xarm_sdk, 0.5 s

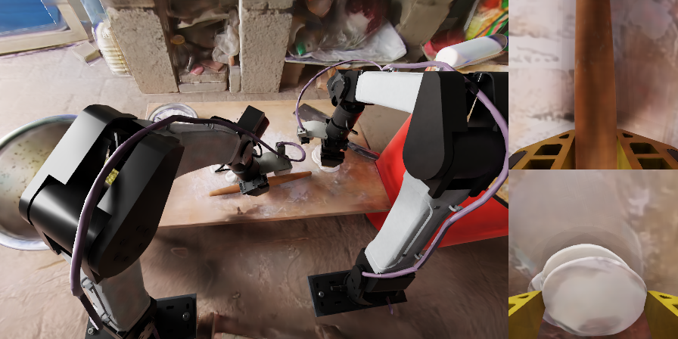R 357 -258 27, 0 -1 -100, 96 -27 0, 68. L 279 -51 19, 1 -41 -91, -99 -13 4, 23. Camera 3 40 587, 49 -12 -86, -14 -99 6
right.set_servo_cartesian([357.1, -257.8, 27.2, -180.0, 0.6, 74.3])
right.set_gripper_position(613)
left.set_servo_cartesian([279.2, -51.3, 19.2, 177.4, -23.8, -81.6])
left.set_gripper_position(209)

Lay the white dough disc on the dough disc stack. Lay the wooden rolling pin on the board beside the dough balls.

right.set_servo_cartesian([357.0, -257.7, 27.5, -180.0, 0.6, 74.3])
right.set_gripper_position(606)
left.set_servo_cartesian([285.8, -55.0, 13.8, 179.3, -24.2, -81.7])
left.set_gripper_position(151)
